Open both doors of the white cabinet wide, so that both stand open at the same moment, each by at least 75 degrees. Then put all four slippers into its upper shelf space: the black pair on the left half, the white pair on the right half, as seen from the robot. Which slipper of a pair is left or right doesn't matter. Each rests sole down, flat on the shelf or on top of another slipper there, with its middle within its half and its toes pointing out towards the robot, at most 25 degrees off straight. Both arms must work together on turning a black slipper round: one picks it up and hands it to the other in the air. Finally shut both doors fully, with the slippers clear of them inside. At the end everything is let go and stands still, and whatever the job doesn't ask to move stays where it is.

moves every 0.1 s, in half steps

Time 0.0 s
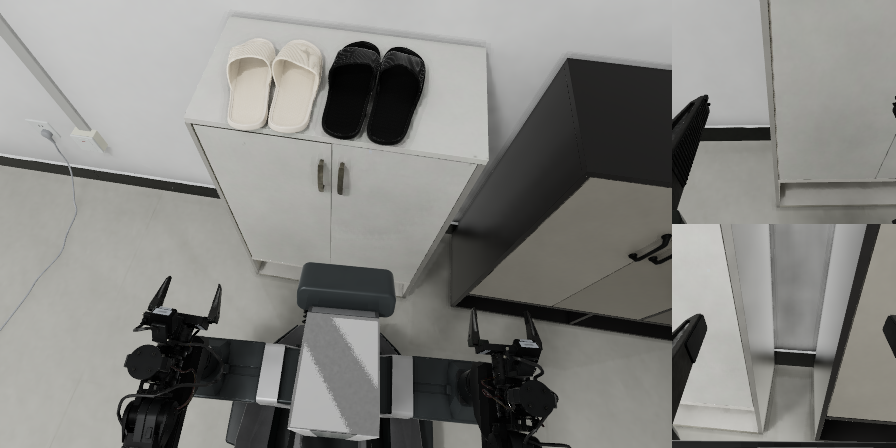C563 R587699304506501600600501494106 L426698318516501599599502484106

L511492513494508499500
L524484524488514499500
L540476545478524500484
L545466556476526498484
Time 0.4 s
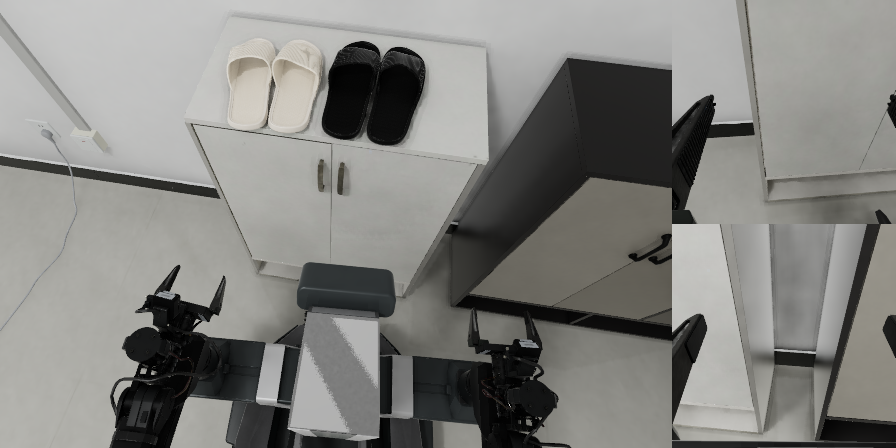C563 R587699304506501600600501494106 L431694323526509596596499474096

L557464569474532498470
L559464575476534498478
L562464581478532498467
L560464587482528500477
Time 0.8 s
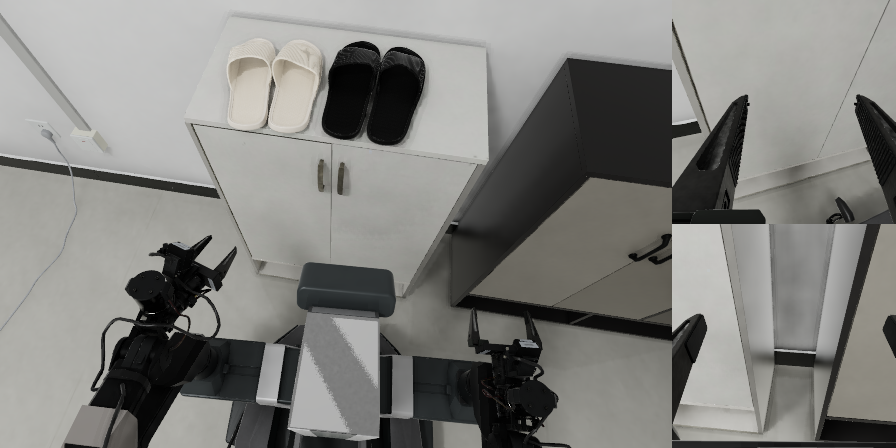C563 R587699304506501600600501494106 L443686337547521586588492453057

L579466577488528501470
L587468570490520503480
L601470555494512505484
L609470548497504506493
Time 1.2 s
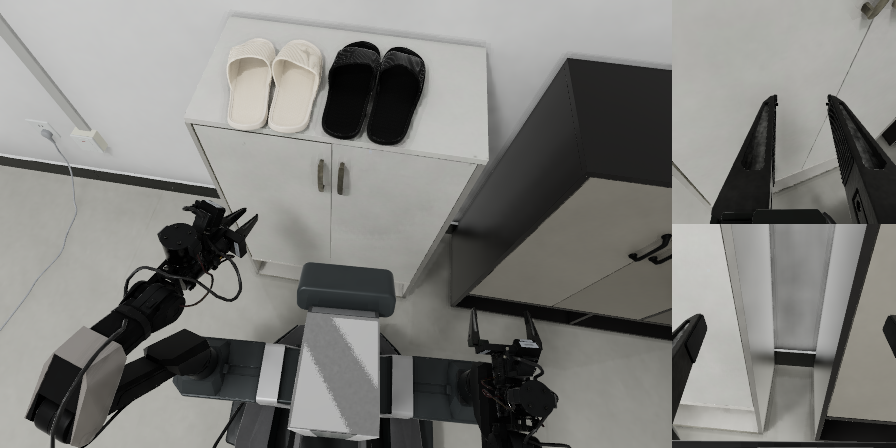C563 R587699304506501600600501494106 L458680351553527581585492447029

L618474533501498506500
L621476527503492508500
L616482515505490508500
L606482512507486505500
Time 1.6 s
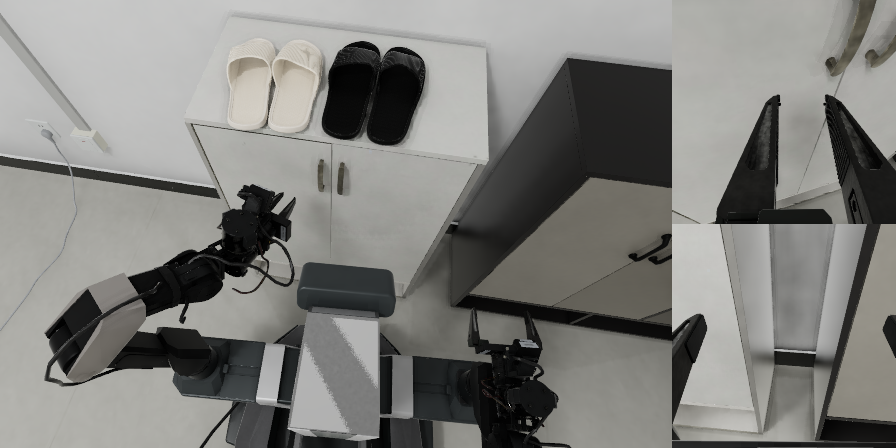C563 R587699304506501600600501494106 L478675357542527587590497457027

L583488504506488503500
L568490502504492504500
L538498501
L518498498
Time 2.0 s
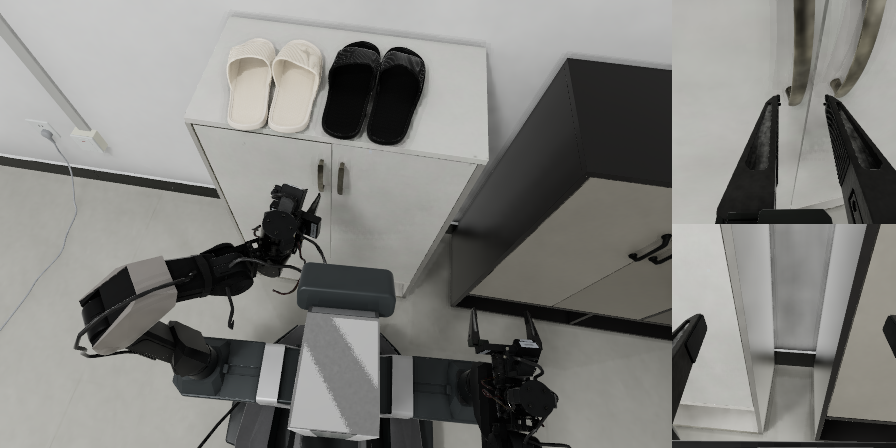C563 R587699304506501600600501494106 L489673358537525590592499462027

hold
hold
hold
L505498514502500500500
L513500529506502497500
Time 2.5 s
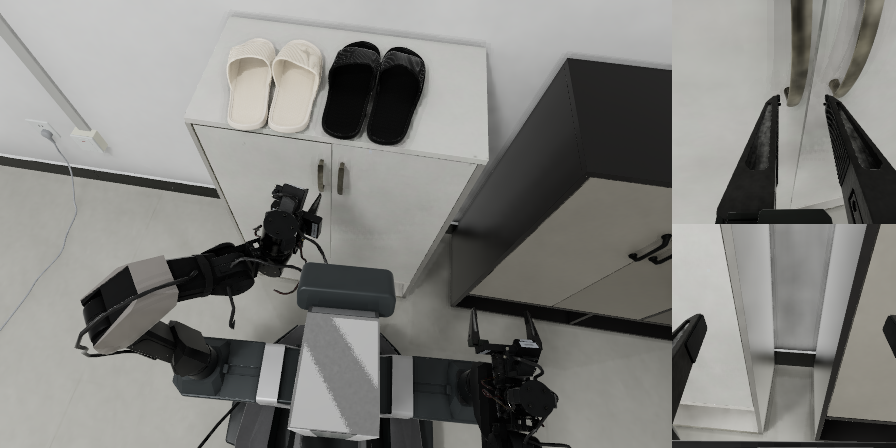C563 R587699304506501600600501494106 L490673359538523590592499461027

L516506541
L514514547
L512514539
L511508533500496502500
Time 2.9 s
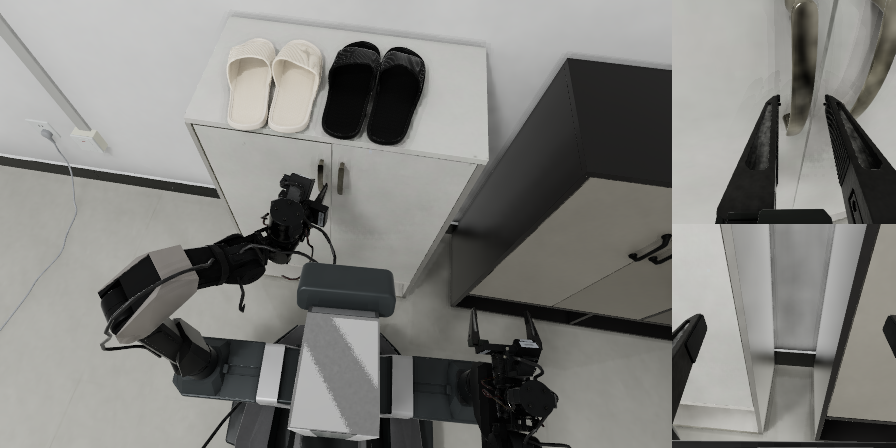C563 R587699304506501600600501494106 L493675366538523590592499461027

L506504518502498500494
L501502510502498500494
L496500504500500502488
L498500502500500502488
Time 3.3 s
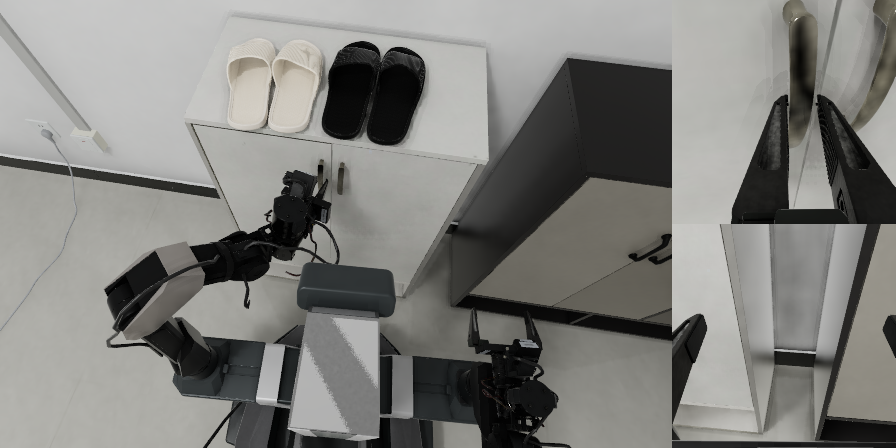C563 R587699304506501600600501494106 L493674368537522590593499462015

L496502502500500500490
L498502500500500500493
L500500500500500500493
L500500502500500500495
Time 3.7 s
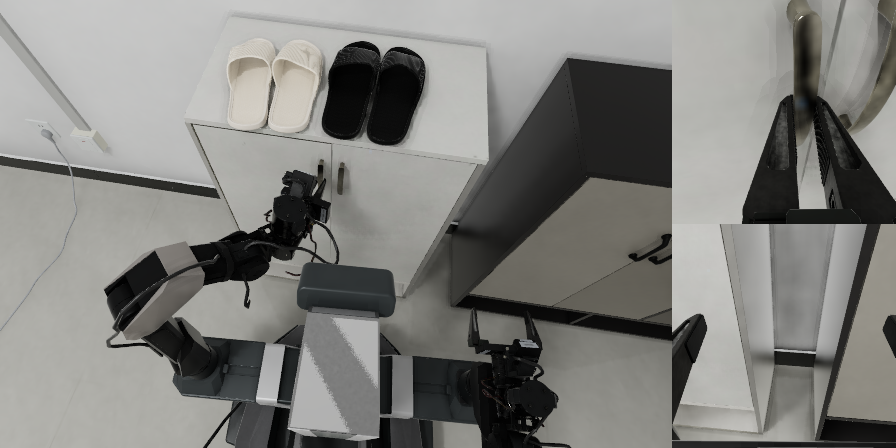C563 R587699304506501600600501494106 L493675368537522590593499462012

L500500500500500500495
R491494511494492503500 L495500486498498500504
R480486522488486505500 L492500475
R467478539481476508494 L484500453498494502500
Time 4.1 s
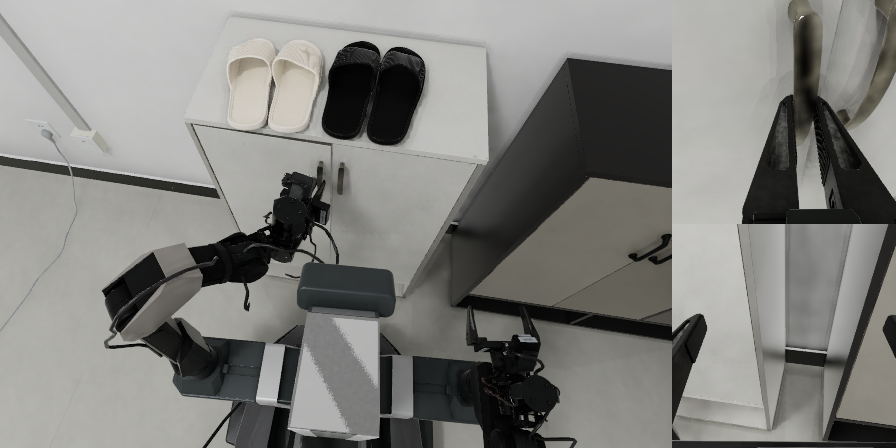C563 R584697306498504600600502502105 L492675366536522591593499463012

R468474549477474508494 L476500438498492502500
R465476559473470509488 L465500423498492502500
R456478564473464509488 L456500418498492500500
R454478568475464508488 L446498415498494500500
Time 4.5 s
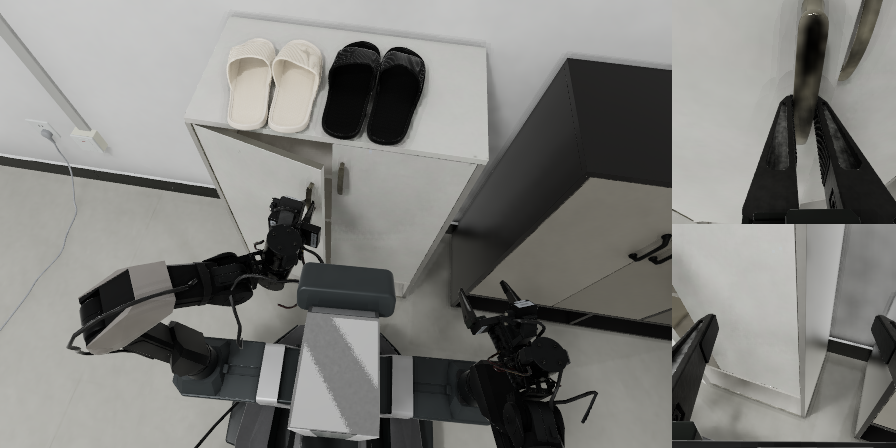C563 R575690316475516596597509523091 L486675352531524592595499469012

R466480571475472508488 L440498419500494500500
R457478576476468506488 L433498424500498500500
R445476579480464504488 L429498428
R427478579484468501488 L424498435500508498500
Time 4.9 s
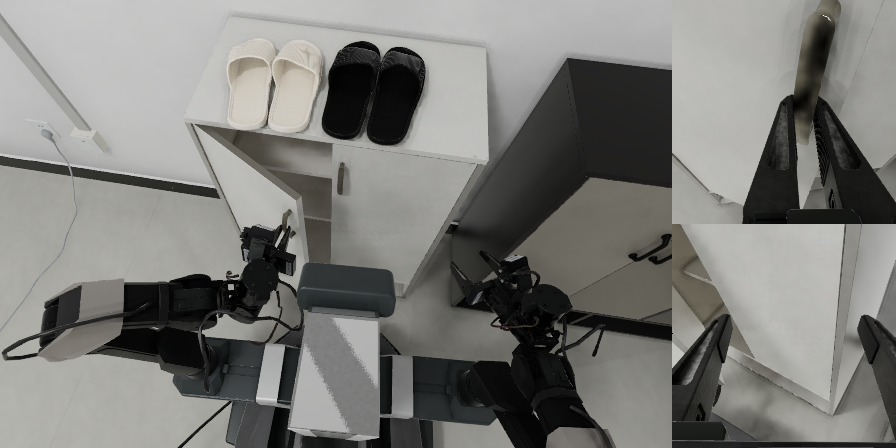C563 R567684329457526586590516541074 L474675337530525592595500469012

R417480576484474499488 L420498439500512500500
R398482566488478495488 L415498446498520498500
R391482560491486493488 L411498452498528500500
R380486549493494493488 L408496460498532498500
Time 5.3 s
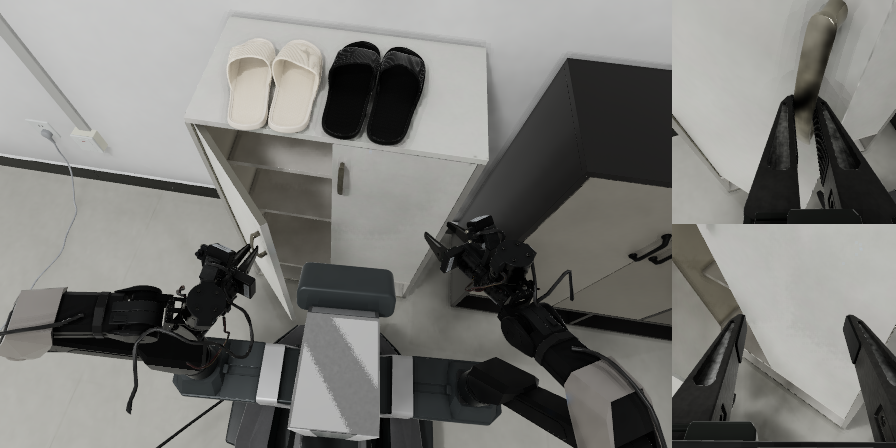C563 R551678342452531582587515546057 L459675327545527585589501454011

R377486543497500490488 L405496467500530496500
R373488536499502490488 L401496475501522494500
R372490532501508490488 L398496481503516492500
R370494528503512490488 L397498491507508491500
